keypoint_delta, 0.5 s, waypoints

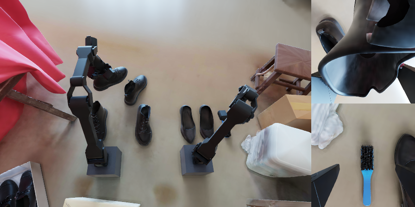R 465 959 369, 7 93 -37, -100 6 -4, 86. L -286 807 637, 13 93 33, -72 -15 68, 66. Camera 1085, 1 89 46, 100 -1 0

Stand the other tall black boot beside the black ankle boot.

R500500500496500500505499501 L452378408545507472450503506
